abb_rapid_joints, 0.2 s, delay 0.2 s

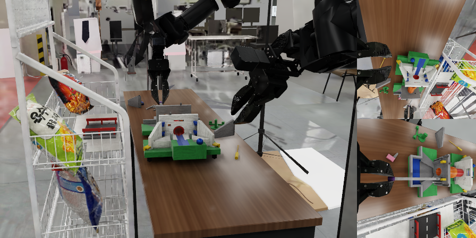R joints 100 -119 -66 -62 -42 -14 57, 467 -353 85, 5 55 -83, 100 -10 0, 12. L joints -57 83 -82 -128 136 20 25, 355 151 162, 31 -56 -77, 5 -80 60, 21. Camera 698 1046 438, -20 -94 -29, -98 21 0
T_ROB_R: MoveAbsJ [100.0,-119.4,-66.4,-61.8,-42.0,-14.3,57.1], vmax, fine, tool0;
T_ROB_R: g_MoveTo 11.7;
T_ROB_L: MoveAbsJ [-56.5,82.6,-81.8,-128.4,135.7,20.1,25.0], vmax, fine, tool0;
T_ROB_L: g_MoveTo 20.9;

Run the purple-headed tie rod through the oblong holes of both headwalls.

T_ROB_R: MoveAbsJ [99.2,-119.2,-66.1,-64.6,-41.6,-12.2,56.0], vmax, fine, tool0;
T_ROB_R: g_MoveTo 0.0;
T_ROB_L: g_MoveTo 21.1;
